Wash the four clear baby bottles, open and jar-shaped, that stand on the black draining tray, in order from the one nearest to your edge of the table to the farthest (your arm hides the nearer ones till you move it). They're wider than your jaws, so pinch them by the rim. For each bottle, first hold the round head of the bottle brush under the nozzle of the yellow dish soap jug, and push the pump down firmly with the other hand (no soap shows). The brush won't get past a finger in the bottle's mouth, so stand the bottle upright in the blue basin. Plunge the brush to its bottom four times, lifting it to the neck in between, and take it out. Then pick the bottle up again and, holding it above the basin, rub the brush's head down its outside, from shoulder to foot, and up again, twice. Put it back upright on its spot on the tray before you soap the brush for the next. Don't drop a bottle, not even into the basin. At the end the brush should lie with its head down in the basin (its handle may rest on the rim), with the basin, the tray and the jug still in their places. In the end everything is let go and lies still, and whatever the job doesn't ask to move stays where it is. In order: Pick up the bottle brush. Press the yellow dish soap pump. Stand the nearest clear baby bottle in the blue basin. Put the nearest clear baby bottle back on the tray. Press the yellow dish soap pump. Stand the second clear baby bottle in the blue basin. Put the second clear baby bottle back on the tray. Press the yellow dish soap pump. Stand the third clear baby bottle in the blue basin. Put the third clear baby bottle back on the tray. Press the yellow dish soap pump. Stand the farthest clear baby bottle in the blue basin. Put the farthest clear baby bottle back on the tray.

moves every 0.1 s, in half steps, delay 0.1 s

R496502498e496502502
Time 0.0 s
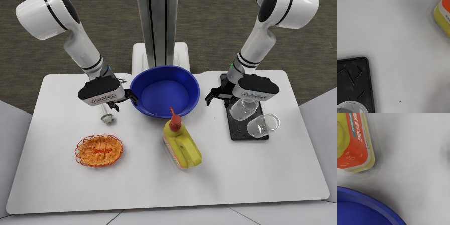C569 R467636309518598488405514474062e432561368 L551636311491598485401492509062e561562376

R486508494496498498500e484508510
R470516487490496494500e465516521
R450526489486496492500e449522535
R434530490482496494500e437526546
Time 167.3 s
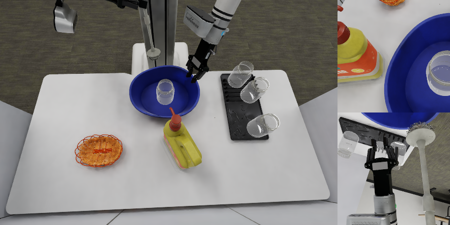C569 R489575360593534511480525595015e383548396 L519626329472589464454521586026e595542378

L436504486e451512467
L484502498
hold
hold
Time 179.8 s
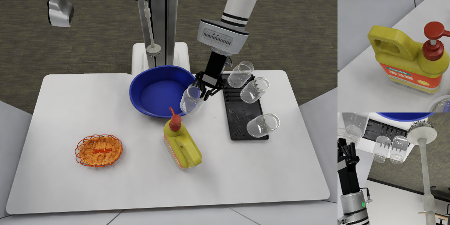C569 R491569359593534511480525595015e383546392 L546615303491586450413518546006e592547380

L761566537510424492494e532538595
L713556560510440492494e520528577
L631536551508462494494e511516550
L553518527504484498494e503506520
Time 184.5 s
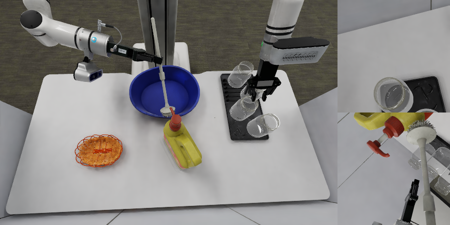C569 R501592326597514481504570571015e407568392 L579618309517589457402521505014e594554389

R506486490 L490486494500500500486
R504494496 L496496498
hold
hold
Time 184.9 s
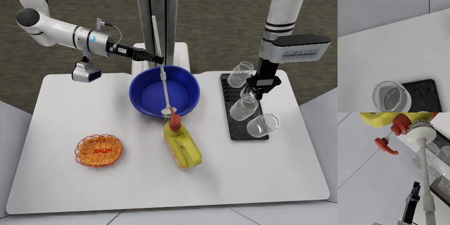C569 R501590325597514481504570571015e407568391 L578616308517589457402521505000e592553385

hold
L482494490498502502500e496498492
L435482460494508508500e481494467
L372466431490516516500e458488439
L316448415487522522500e438480418
L284434418487526522500e420470412
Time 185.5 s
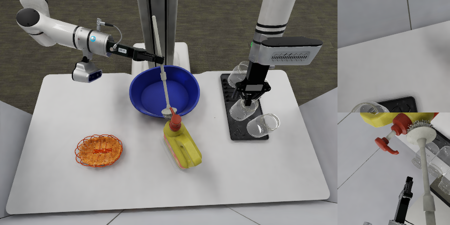C569 R501590325597514481504570571015e407568391 L556610297505587451401512512000e585550377

L276428436487528522500e414464418
L291430459490528518500e418462434
L334442480492522512500e429466452
L394462493494514508500e455478473
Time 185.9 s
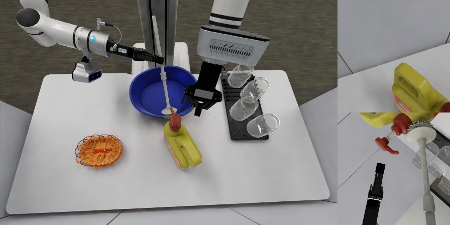C569 R502590325597514481504570571015e407568390 L516597287485583446404501528000e571544364

L456484499498506504500e482492490
L494498500
hold
hold
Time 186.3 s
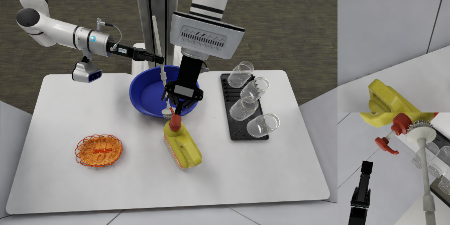C569 R502590325597514481504570571015e407568390 L510595287482582445405500531000e567543361

hold
L500512496
L498522492
L496528490
L496526488
L498526490
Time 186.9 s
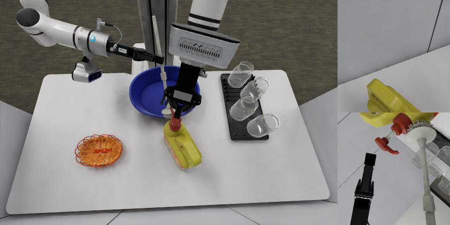C569 R502590325597514481504570571015e407568390 L510600285482582446405500531000e566544362

L498528492
L500528500
L502524504
L506530510
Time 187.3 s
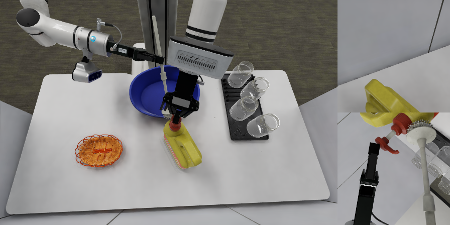C569 R502590325597514481504570571015e407568390 L509604284482581444405500531000e565546363

L506534510
L508534512
L508534512
L508528512
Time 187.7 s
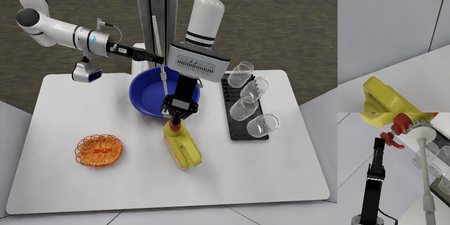C569 R502590325597514481504570571015e407568390 L509607284481580444405500532000e565548364

L508522512
L508520512506498496500
L508520512506498496500
L508520512
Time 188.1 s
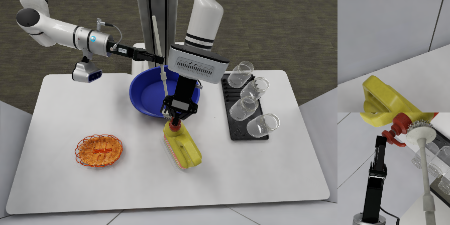C569 R502590325597514481504570571015e407568390 L509607284481580444405500531000e565548364

L510520514
L508510512
L508500510
L506492508
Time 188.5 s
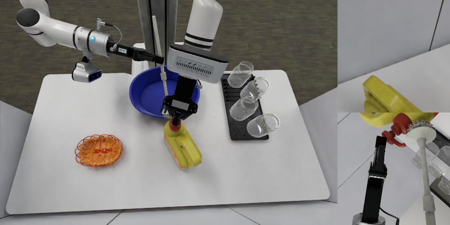C569 R502590325597514481504570571015e407568390 L509606284482581444405500531000e565547363

L504488506
L504486504
L502486502
L508486504
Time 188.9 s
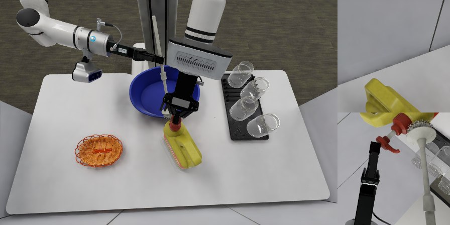C569 R502590325597514481504570571015e407568390 L509603284482582445405500531000e565545362

L516486504
L518480500
L520480501
L520480503498500500527
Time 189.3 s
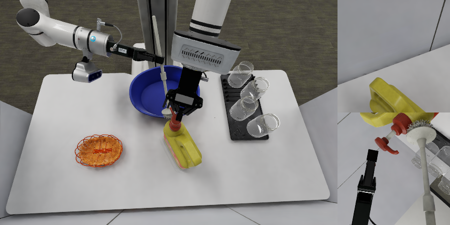C569 R502590325597514481504570571015e407568390 L512599285483582446405500531000e567544362

L520482503498500500527
L514490500500500500520
L506496498
hold
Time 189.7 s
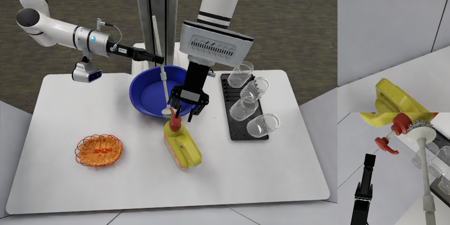C569 R502590325597514481504570571015e407568390 L514597285482582445405500531025e570543362

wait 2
L522504493500496500500e506506504
L577514476498488498500e518522518
L655536464500474492500e531542539
L729564478504464488500e539556557
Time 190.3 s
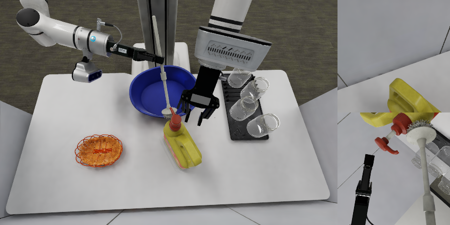C569 R502590325597514481504570571015e407568390 L530599280488581443403503523025e573548367

L780592517510458482500e544562573
L800610568519454478500e540560581
L777610609523458479500e532550579
L719594624524466483500e522538569
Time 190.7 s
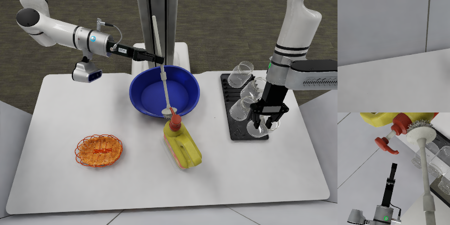C569 R502590325597514481504570571015e407568390 L588618290516586452401516496025e580557379

L632562593518480490500e513522544
L549526539506492498500e504510518
L508506506
hold
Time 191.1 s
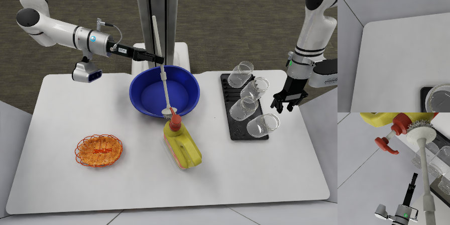C569 R502590325597514481504570571015e407568391 L604625302524589461403520488025e582561386

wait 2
R494500506506502502490 L500506490
R490500510512502502490 L502510482
R484502510512502502490 L501512480
R484504508512502504490 L501510478
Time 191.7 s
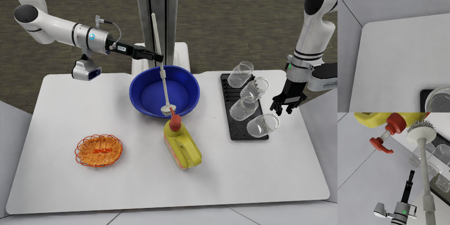C569 R500590327597516482503565576015e405567392 L604628299523589460403520488025e581560384

R484502508514502504490 L503512478
R484502508514502502490 L503514480
R484502508512502502490 L502516486
R484502508514502502490 L502520490
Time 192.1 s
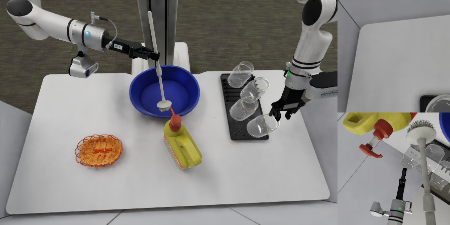C569 R498590329597520483502557582015e402565393 L605631296524589460403520488025e580559382

R482502508514504504490 L500524496
R482502506512504504490 L498524500
R480502503512502502490 L498522500
R480502503514502502490 L498518500
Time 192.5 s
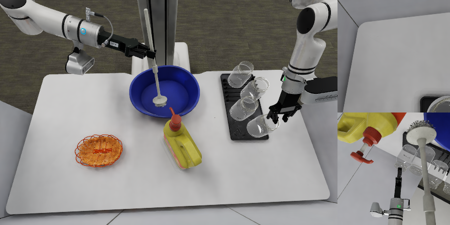C569 R495590330596523484503549587015e398563393 L605635295524589460403520488025e579559381

R482502504514502504490 L498510498500500498474
R484500502512500502490 L500504498500500498474
R482500500512502502490 L498500500500502500485
R482500500514502502490 L500500500500502500495
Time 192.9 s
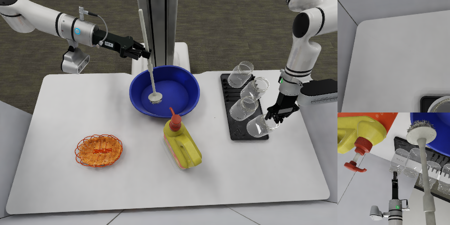C569 R491591331595527485503540592015e396561393 L605637295524588460403521488005e578560381

R482500502512500502490 L500500500500500500495
R482500502512500502490 L502500500500500500495
R484500502514502504490
R484500502514502504490
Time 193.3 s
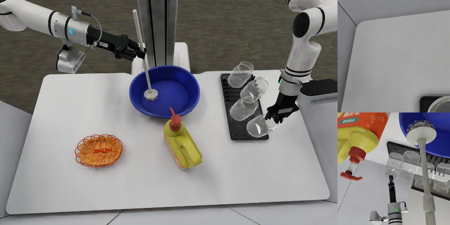C569 R488591331595530488503530595015e393558392 L605637295524588460403521488005e578560381

R484498500512502502490 L500488500
R482500502512502502490 L500476500
R482500502512500502490 L500470498
R482500502514500502490 L502472500
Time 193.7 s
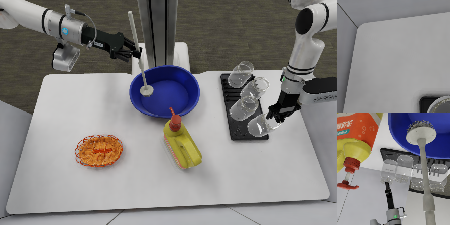C569 R485591332594533490503522598015e391556391 L605633295524589460403521489005e579559381

R484500500514502502490 L502472500
R484500502512502502490 L502470500
R482500502512502502490 L502470500
R482500502514500504490 L502470500
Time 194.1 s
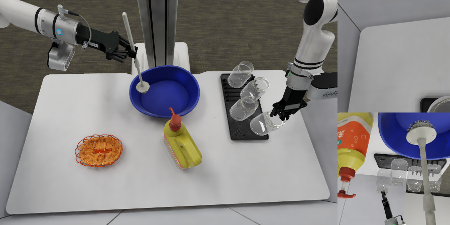C569 R481591332593535492504512599015e390553389 L605627295524589460403521489005e580558381

R484498500514500504490 L500470500
R484496500512502502490 L500472498
R490498500508502500490 L500482498
R490496502506500500490 L500482498
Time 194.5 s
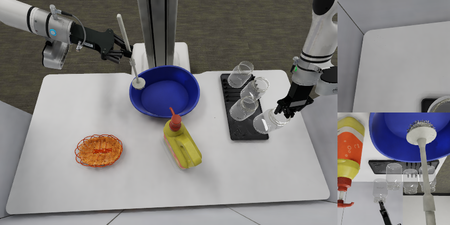C569 R479591332593537494505504600015e389551388 L605622295524589460403521489005e582557380

R488492504 L500480498
R486492502504500502490 L500478496
R484488502 L500476498
R482482502 L500472498
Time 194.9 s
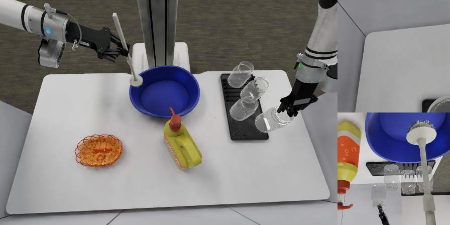C569 R476589333592538496504501600015e387549388 L605619295524589460403521489005e582556380

R482478504 L500468498
R482480506 L498468496
R482478506 L500468496
R482478506 L500468498
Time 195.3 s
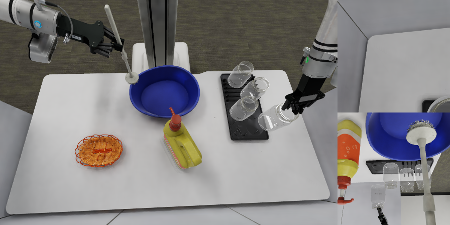C569 R473585334592538496504501600015e385547388 L605613295524589461403521488005e583555379

R488488504 L500480498
R494498502 L500492498
hold
hold
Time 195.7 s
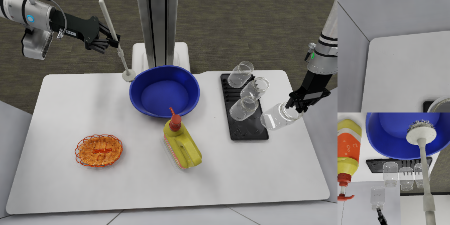C569 R472584334592538496504501600015e384545389 L605611295524589460403521488005e584554378

hold
L484496494500504500495e498498496
L445490479498518498495e494500494
L387484465494538496495e488504494
L329484468494556496495e482508494
L282490486496568496495e480508491
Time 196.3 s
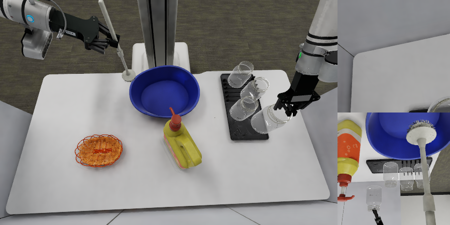C569 R471584334592538496505501600015e384545389 L584608290516587453404524512005e582554377

L251498520496576498495e478508491
L240506561500582500495e476510493
L251514602504582502495e476508493
L281518628506576502495e478506493
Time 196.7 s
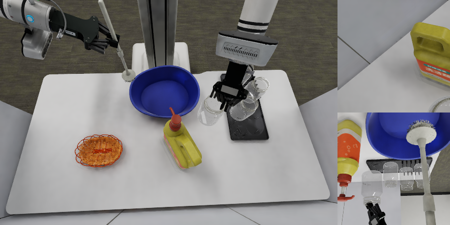C569 R471583334592538495505501600015e384545389 L532609301488587451426525563005e578556376

L326518636508566502495e480506493
L375512619508552502495e482504496
L430508578506532500495e490502498
L473502531502512500495e496502498
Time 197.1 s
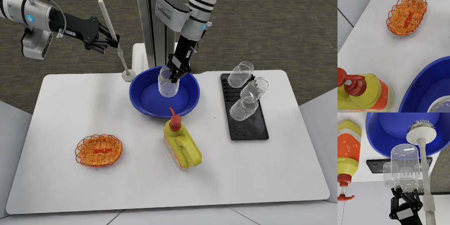C569 R471583334592538495505501600015e384545389 L505612325471589464455521587005e575556375

L496500506
hold
hold
hold
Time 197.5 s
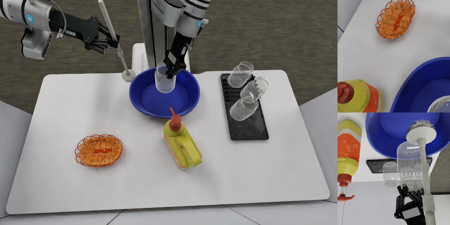C569 R471583334592538495505501600015e384545389 L505612325471589464456521587005e574557375

L500512500
L498524500
L498528500
L500528500
L500528500
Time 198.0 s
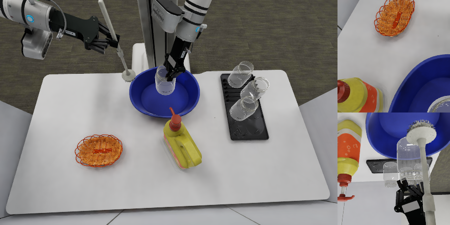C569 R471583334592538495505501600015e384545389 L505617325471589464456521587005e574558377

L500528502
L498526502
L498528500
L498528500
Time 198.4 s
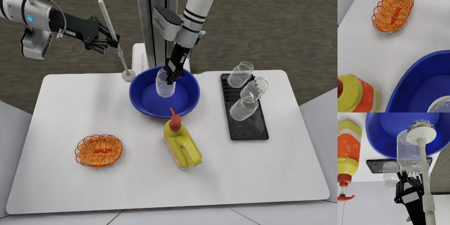C569 R471583334592538495505501600015e384545389 L505622325471589464456521587005e575560379

L500528500
L500526500
L500528502
L498528502
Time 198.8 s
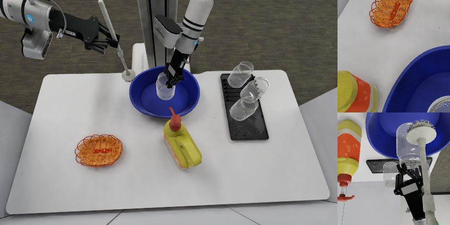C569 R471583334592538495505501600015e384545389 L505628325471589464456521587005e574562381

L498528500
L498526500
L498526502
L498516502
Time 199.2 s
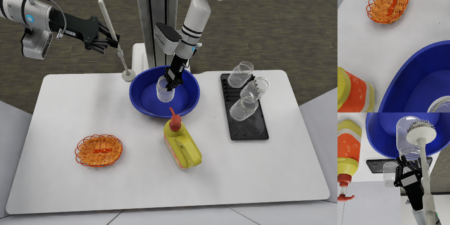C569 R471583334592538495505501600015e384545389 L505634325471589464456521587005e574563383

L498516500
L498520500
L500516502e504496498
L500512500e504494496
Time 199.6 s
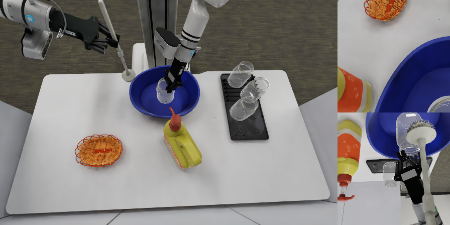C569 R471583334592538495505501600015e384545389 L505637326471589464455521587005e574564384

L502512496
L500508498
hold
L500502502500500500522
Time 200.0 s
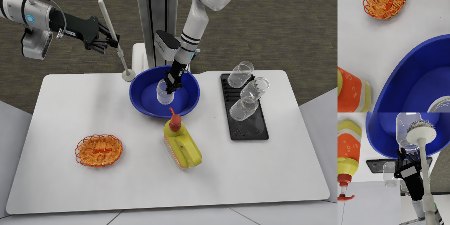C569 R471583334592538495505501600015e384545389 L505638325471589464455521587005e574564383

L500502502500500500523
L498502502500500500517
hold
hold
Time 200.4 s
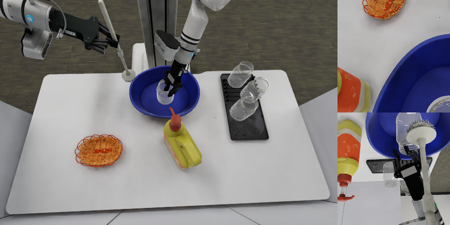C569 R471583334592538495505501600015e384545389 L505638325471589464456521587025e574564383

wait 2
L500490500
L500478500
L502472498
L502472498
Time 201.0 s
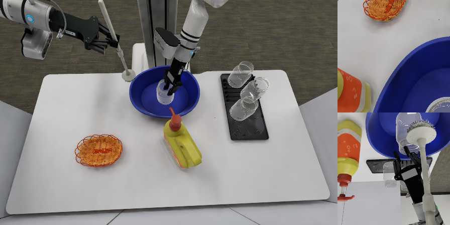C569 R471583334592538495505501600015e384545389 L504635326471589464455521587025e574563383

L502474498
L500472498
L502484498
L502494498
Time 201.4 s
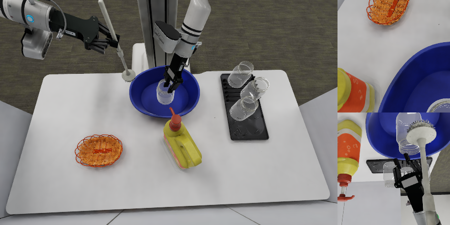C569 R471583334592538495505501600015e384545389 L504630325471589464455521587025e575562381

hold
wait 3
L516494504e516500508
L556486517500498502500e549496533
L603478537e584492566
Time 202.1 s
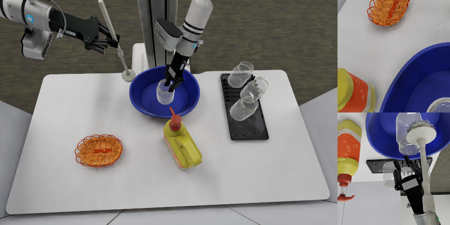C569 R471583334592538495505501600015e384545389 L508628327470588463456521587025e580561385

L629474555e598482589
L616478567e588476590
L579486554502500496500e556478565
L535496525e523490529
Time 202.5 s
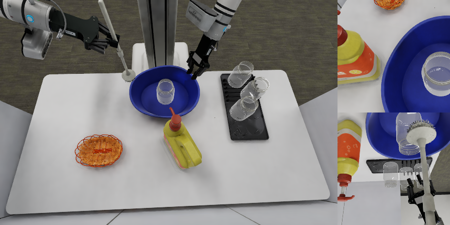C569 R471583334592538495505501600015e384545389 L529623338471588464456521587025e594558398

L508500506
hold
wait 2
R514504496e504504496
R550514487502502502490e514510482
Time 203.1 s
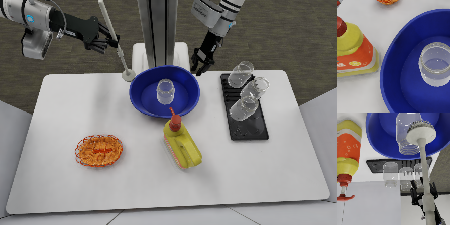C569 R472584334592538495505500600015e385546388 L530623338471589464456521587025e596557400

R596522483e529516465
R628516485e539518451
R636506494e545518449
R622496501e541514457
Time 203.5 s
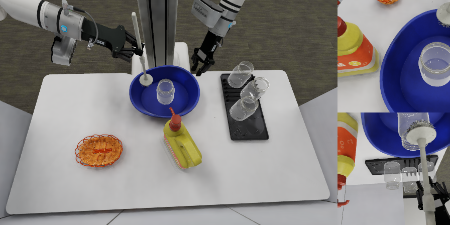C569 R494588331592540495506499600015e390548382 L530623338471589464456521587025e596557400

R582492506496498498490e529508471
R536494503e514504488
R510498500
R504498498
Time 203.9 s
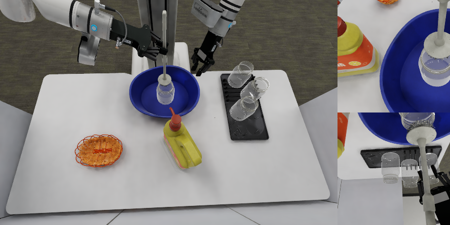C569 R504588332592539495506500600015e394550378 L530623338471589464456521587025e596557400

R504498498
hold
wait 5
R502508500
R504516498
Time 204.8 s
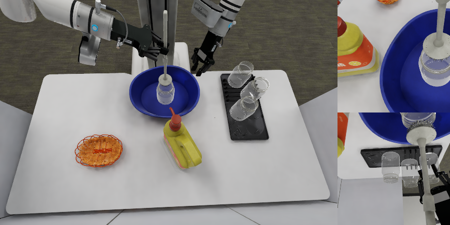C569 R505588332592539495506500600015e395550378 L530623338471589464456521587025e596557400

R502524500
R500528502
R500532506
R500532506
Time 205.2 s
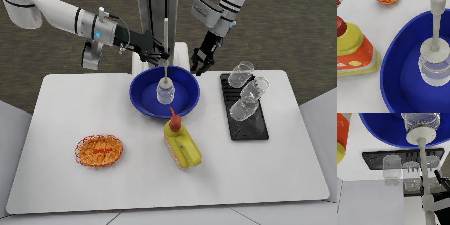C569 R505593331592539494506501600015e397553378 L530623338471589464456521587025e596557400

R500532504
R498532504
R500528504
R500528506
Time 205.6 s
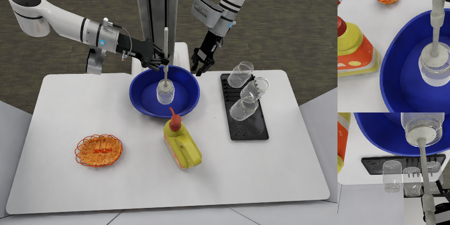C569 R505599331592539494506501600015e399556379 L530623338471589464456521587025e596557400

R500528506
R500530506
R500530504
R500530504
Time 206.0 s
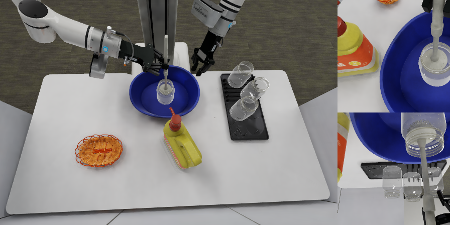C569 R505605331592539495505501600015e402558380 L530623338471589464456521587025e596557400

R500530504
R500528504
R500528504
R500528504
